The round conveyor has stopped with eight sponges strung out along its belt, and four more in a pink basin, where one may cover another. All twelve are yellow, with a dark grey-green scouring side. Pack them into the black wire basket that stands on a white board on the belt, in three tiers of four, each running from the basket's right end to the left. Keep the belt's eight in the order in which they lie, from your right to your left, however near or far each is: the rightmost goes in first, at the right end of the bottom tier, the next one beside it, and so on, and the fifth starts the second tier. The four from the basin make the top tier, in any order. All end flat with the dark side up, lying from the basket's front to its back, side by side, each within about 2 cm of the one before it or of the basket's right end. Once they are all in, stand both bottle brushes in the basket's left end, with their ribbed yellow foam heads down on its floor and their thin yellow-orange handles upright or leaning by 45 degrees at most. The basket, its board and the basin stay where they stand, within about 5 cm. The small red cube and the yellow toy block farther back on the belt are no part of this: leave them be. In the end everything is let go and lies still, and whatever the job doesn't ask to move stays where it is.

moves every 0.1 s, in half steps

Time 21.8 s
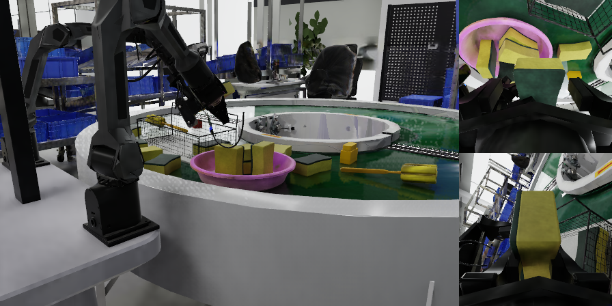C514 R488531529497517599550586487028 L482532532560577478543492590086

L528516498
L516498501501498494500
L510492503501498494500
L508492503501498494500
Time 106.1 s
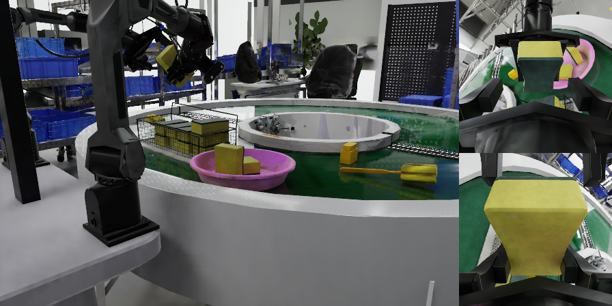C514 R465515540468548582556440557050 L451504541581537454442560445084

R487490507503498512490 L497498492
R492496505502498506490
R496502502
R496502500
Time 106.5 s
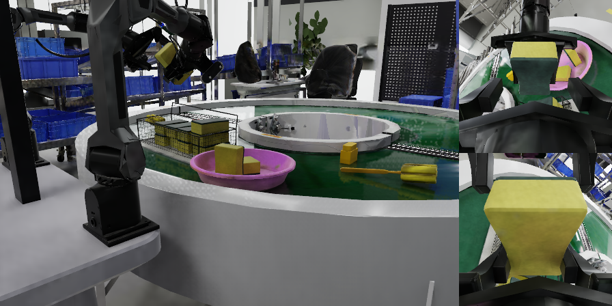C514 R464514541467545583558441556050 L451504540580537453441559445084

R498504500
hold
hold
hold
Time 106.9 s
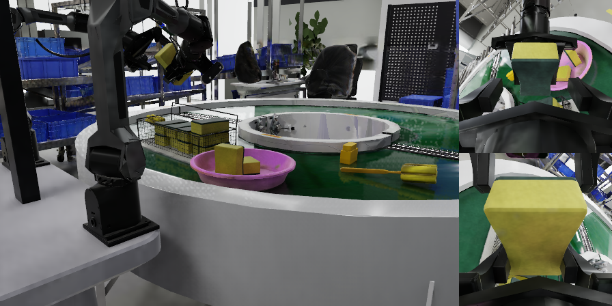C514 R464514541466545583558441556050 L451504540580537453441559445084

hold
hold
L512502495
L521506488
L539512481500502498500
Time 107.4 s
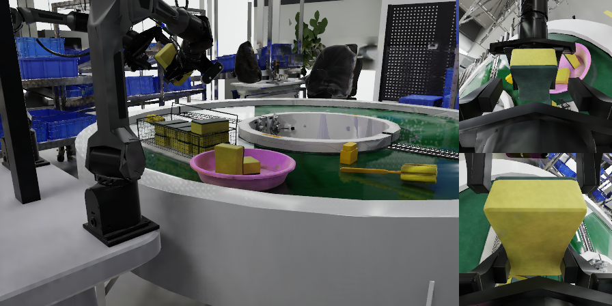C514 R464514541466545582558441556050 L452503538579537451440560447084

L552520478
L549520486502498498500
L540516495
L524508502
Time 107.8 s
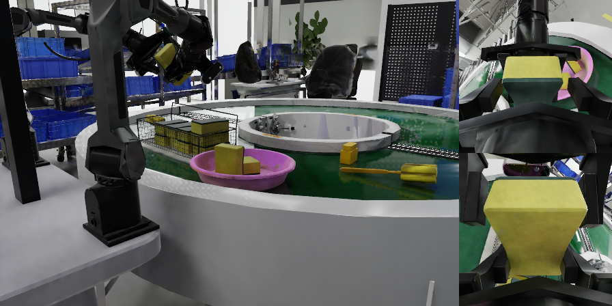C514 R464514541466545582558441556050 L458506534579536450439559447084

L515504507
L509502509
L507502509
L507502509
L507504509
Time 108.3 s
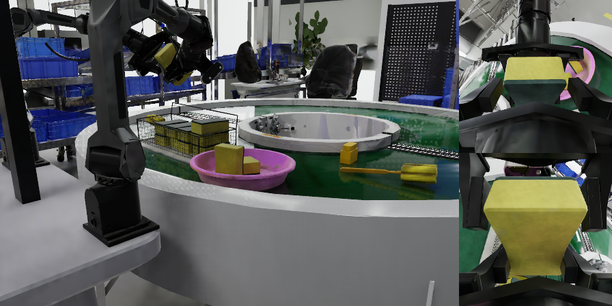C514 R464514541466545582558441556050 L459506534579536450440559447084

L505502508502498498460
L502502506502500500460
L500502504500500500465
L500500502500500500484
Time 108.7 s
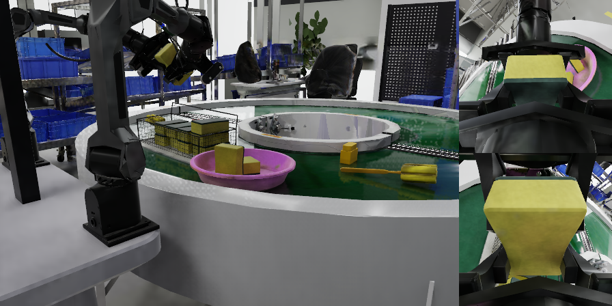C514 R464514541466545583558441556050 L460506534579536451440560447050

L500500502500500500487
L500500502500500500487
L500500502500500500487
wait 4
R498500500498500500536
R498500500498500500536
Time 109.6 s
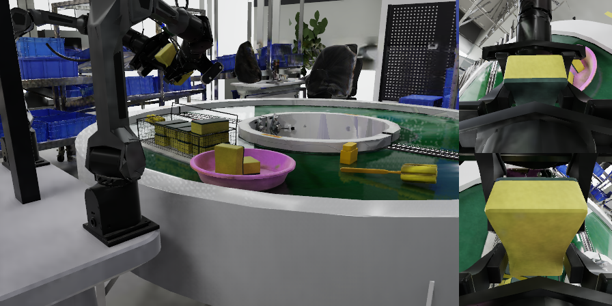C514 R464514541466545583558441556060 L460506534579536451440560447050

R501496492498500502526
R509490483500500500506
R522476456 L500508504512502501490
R536462429500504500500 L503518510524504500490
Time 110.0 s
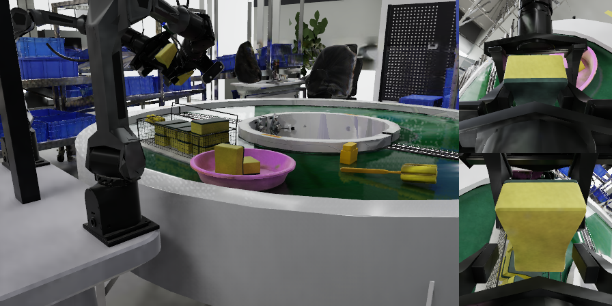C514 R465513537465546582558442557085 L460506535579537451440561449050

R547494416496492474500 L511542531550510502490
R551532415490478451500 L516564549575514504490
R557572413482464425500 L522578564591520506490
R560592409477456414500 L524582572597522508490
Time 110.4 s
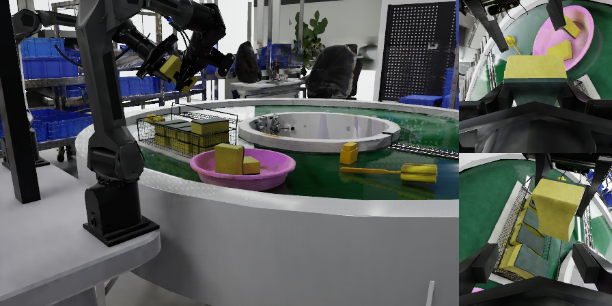C514 R471515525467556576538434565085 L462515541574552458435572475050

R564596404474448408500 L527578576599524508490
R568596400474444408500 L529572576601526507490
R572594398472442408500 L531562580603530507490
R576592397470442408500 L533552583605532507490
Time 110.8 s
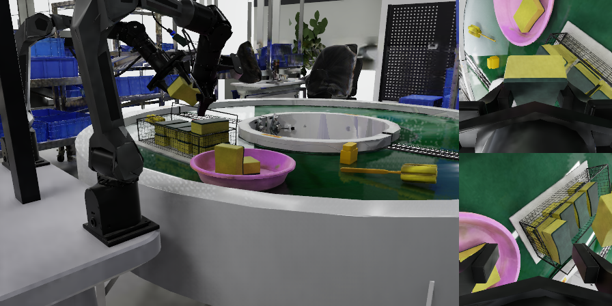C514 R480531507480581556475441577085 L466531553562576480430565529050

R582586401468440410500 L531540582597532506490
R590582404466438411500 L531528578591532504490
R589574412467440415500 L525514562572524500490
R587568418465440419500 L522502548556518495490
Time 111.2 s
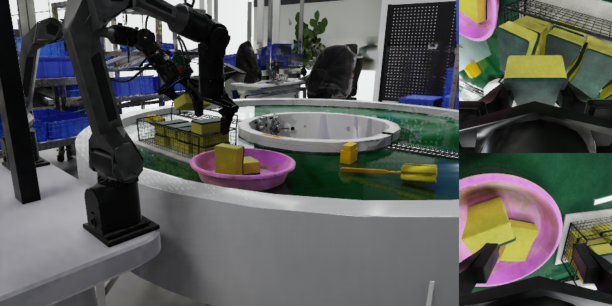C514 R489544492502592538429474565085 L468540562554584500433542562050

R573554440473454436500 L519486535537512491490
R561540459480468454500 L516476525527508490490
R546524478489484471500 L512472519521504488490
R535512489494492480500 L511470517519504488490
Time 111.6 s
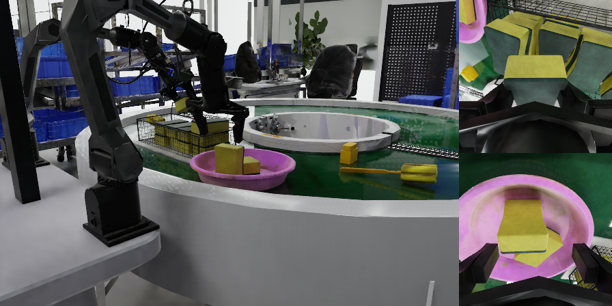C514 R494549486513594532415495552085 L469542564553585504435538566050

R530506493497498486500 L511470517517502489490
R528504494497500488500 L511470517517502489490
R528504496499500488500 L509472515515502489490
R528504496499500488500 L507476509509502491490
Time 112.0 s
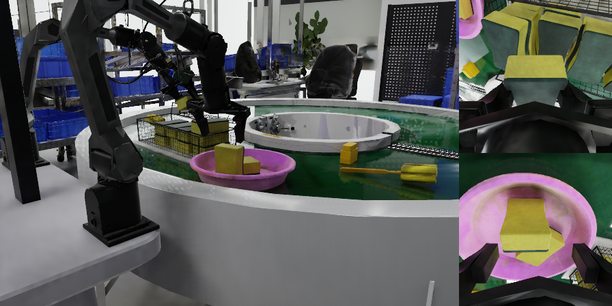C514 R496550486515594532414497551085 L470539565556582508437536569050

R522504496499500490500 L502484504505500494490
R514504497498500494500 L500494502
R508504499
R504504500 L498504500
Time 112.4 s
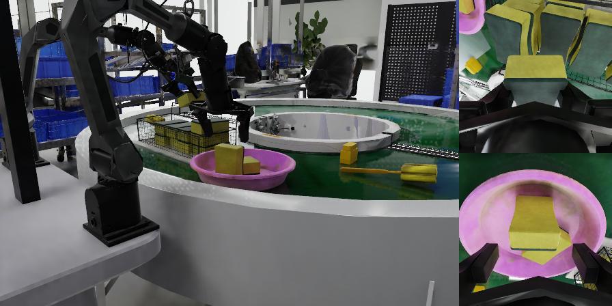C514 R498550485518593531414500551085 L471538566558581509438536570050

L498504500
hold
hold
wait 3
R502514502
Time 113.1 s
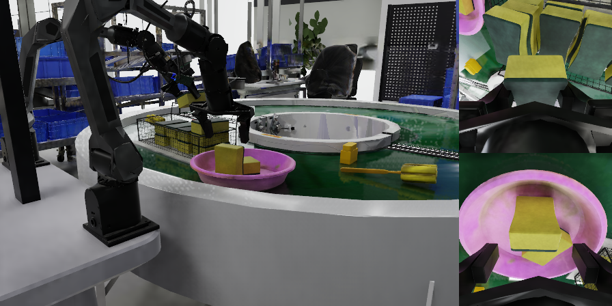C514 R498550485518593531414500551085 L470538566558581509438536570050

R504532506
R505556508500502500500 L498518498
R505570510 L498534496504500500490
R503560512 L500562496
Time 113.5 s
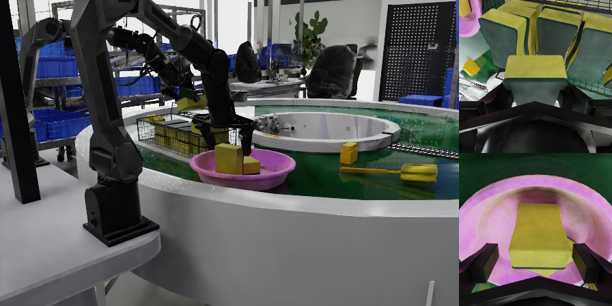C514 R499558485519594529415501552085 L470540565558581510438536570050

R499542512 L502582496
R497520510 L504572498500502498505
R495506506 L504558500
R492500505 L504534500
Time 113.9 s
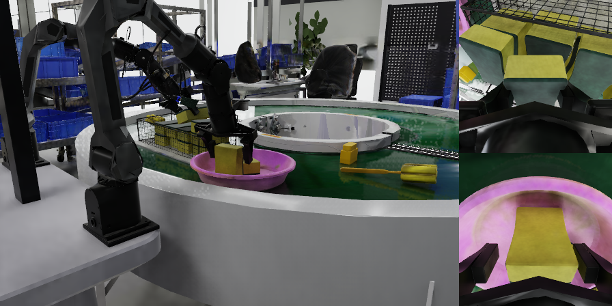C514 R500563486519594530415501553085 L469551565559580510439535571050

R492500505 L504518500
R492500505 L504512502
R492500505 L502512500
R494500502502500502460 L502512500500500502519
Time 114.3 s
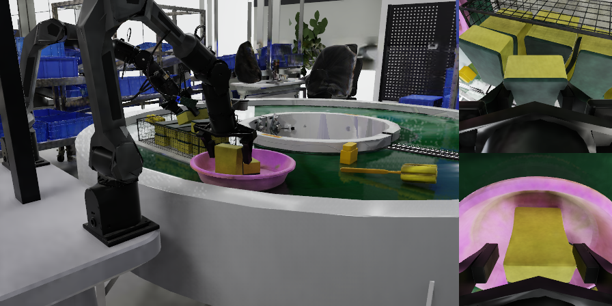C514 R500563487519594530415501552078 L470552565559580510439536571053

R496500502502500500460 L502512500500500502519
R498498502500500500466 L500510500498498502512
R498498500500500500482 L500506500
R500498500500502500482
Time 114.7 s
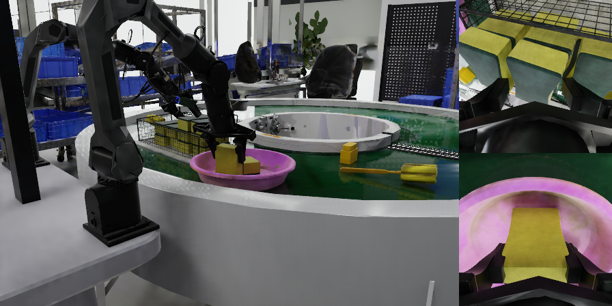C514 R499563487519593530415500552056 L470553565559580510439535571068

R500498500500502500482
hold
R500488498 L500490500
R500478498 L500480500
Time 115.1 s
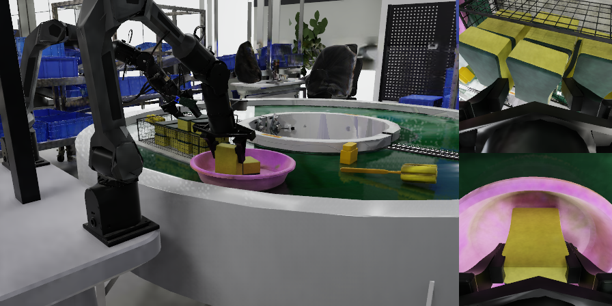C514 R499563487518593531415500553056 L470553565559580510438536570068

R490454499499490488490 L498444498
R482434502498478476490 L498410498
R478418524504460451490 L507404463471492494500
R476414544510448431490 L516410428443482489500
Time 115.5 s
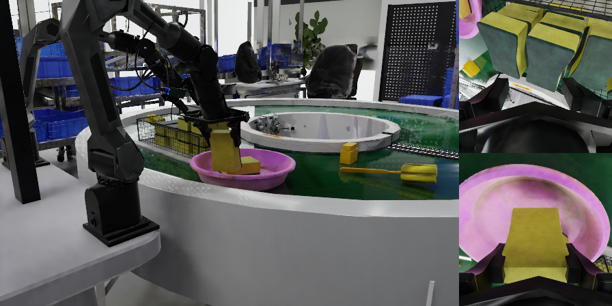C514 R496555488526591533410509544056 L471544564559581509438538569068

R475410578524440424490 L527416395413474487516
R475404607536434423490 L534414377397474487516
R469400629546430428490 L535418373393480493509
R458398640552426431490 L535430373396486499500
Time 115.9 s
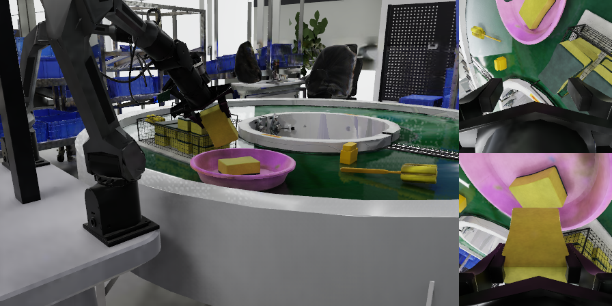C514 R490541504541567562411544512056 L478529546566571478434570526084

R455400630553430433490 L525452395416494503500
R454404620553436435490 L515466416436498505500
R463424589542452450490 L506478447462502503500
R469438563533464461490 L499482466478504502500
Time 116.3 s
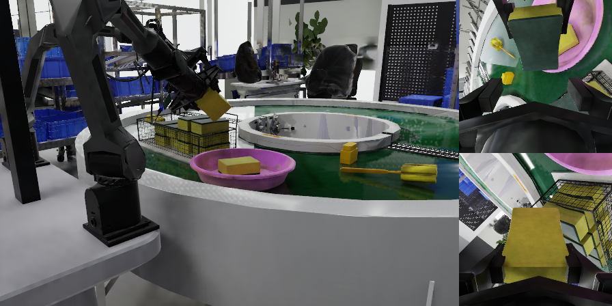C514 R484530520534539586427568498056 L482526536567564462432573503084

R481456536522480478490 L496484476486504501500
R490468523517488487490 L494484478488504501500
R493476517513492493490 L494484478488504501500
R495478514512494495490 L492484479490504501500
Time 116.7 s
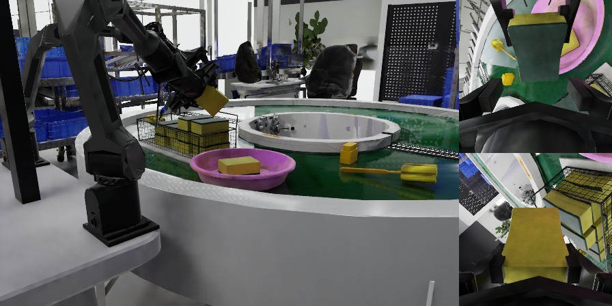C514 R483528522531534589431572497056 L482526535566563460432573501084

R497476512512494495490 L494486482492504501500
R497476512512496497490 L495490488494504501500
R499478510510498497490 L498492494
R501484506506500499490 L498496498
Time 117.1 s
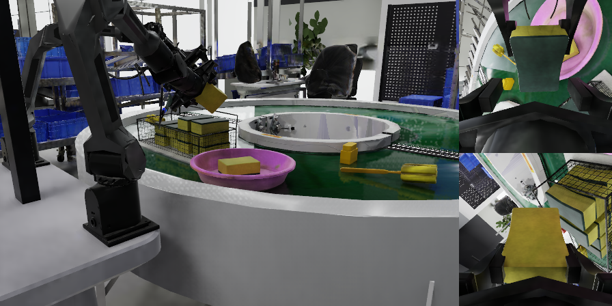C514 R482527523530530591432574497056 L481524533565562457431573500084

R502490504
R502492504
R502492502
R502494502
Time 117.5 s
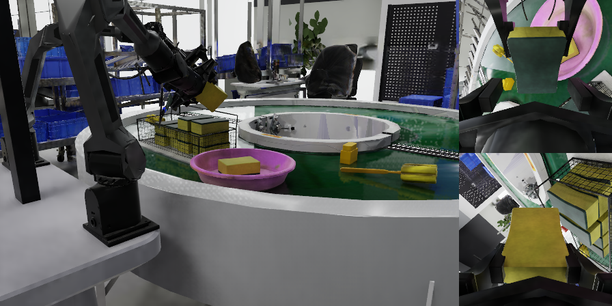C514 R482526524530529591432574498056 L481524533565562457431573500084

hold
hold
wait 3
L508506495
L515512489
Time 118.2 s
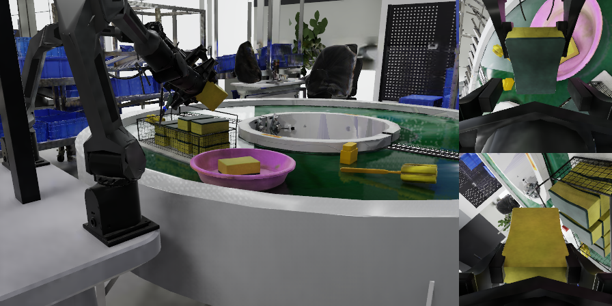C514 R482525524530529591432574499056 L481524533565562457431573500084

L527522484500498498500
L538532477
L536530479
L531522485
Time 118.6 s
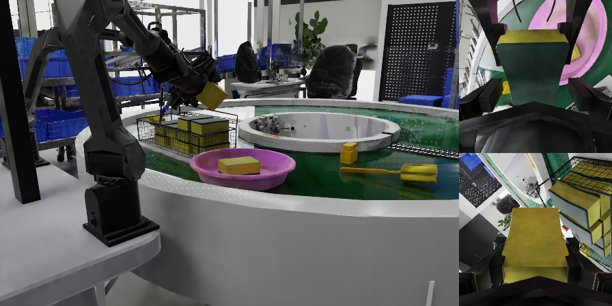C514 R482525524530529591432574499056 L485528529565562456431572500084

L519510492
L514502499
L510498499
L508498501
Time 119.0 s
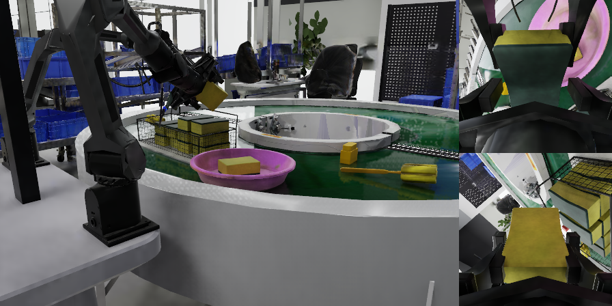C514 R482525524530529591432574499056 L486530528565562456431572500084

L508500501
L508500501
L506500501500496498460
L504500500500498500460
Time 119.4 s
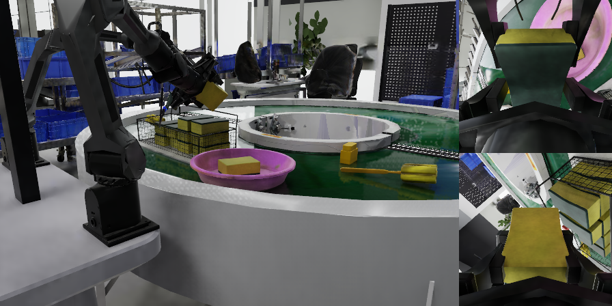C514 R482525524530529591432574499056 L487530529566562457432573500063

L502500500500498500465
L500500500500498500481
L500500500500498500481
L500500500500500500481
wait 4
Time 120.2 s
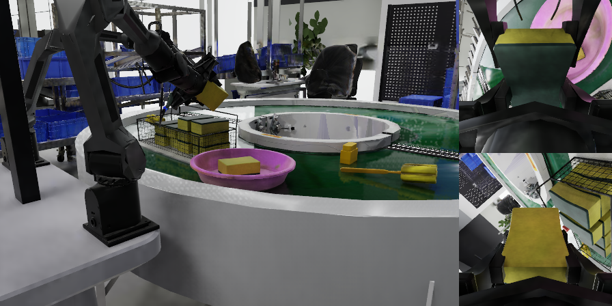C514 R482525524530529591432574499056 L487530528566562457432573499055

R498502500500498500531
R498502500500498500531
R495500492500498500522
R495498484
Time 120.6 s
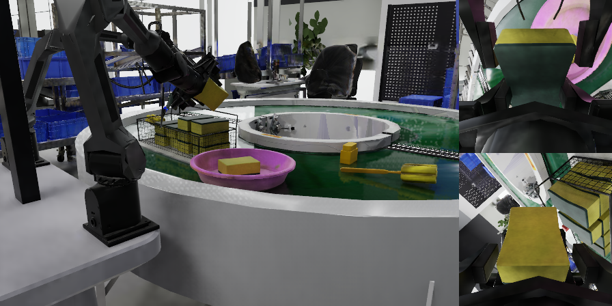C514 R482525524529529591432573498085 L487530529566561457432573499055

R486492457498500500500
R480486429
R490496431495508508500 L492506519508502501490
R501510444491512515500 L483508538516506501490
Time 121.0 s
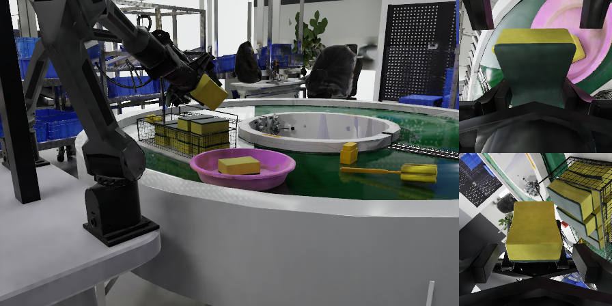C514 R479522515530529591431572500085 L487530529566562458432573500055

R529540467483530536500 L463522579536514503490
R553564481478546554500 L444530615553520506490
R567580490477560562500 L432536642563524509490
R568588496478568566500 L428540651567528510490
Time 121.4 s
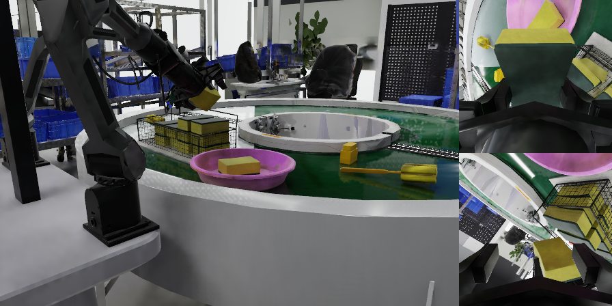C514 R486530513540546579415551513085 L480534547562572469432569525055

R566592494479574564500 L426540651569530512490
R565592490479578560500 L427540653569532514490
R565590486482582552500 L428532643566530517490
R563586483484586548500 L431528634560528517490
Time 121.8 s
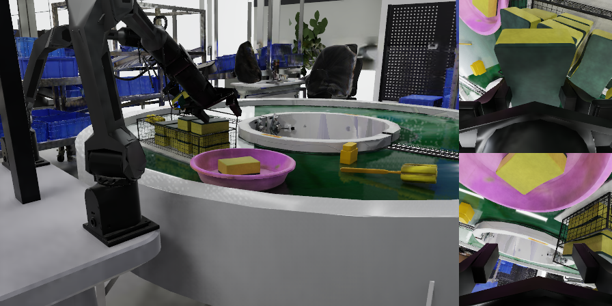C514 R496544514549568555415523548085 L470539571554583486435551557055

R558584479490590545500 L444522601545522514490
R556578475491590541500 L458518572533516511490
R548572472495584539500 L473514538519510508490
R539566469497580536500 L482510520511506507490
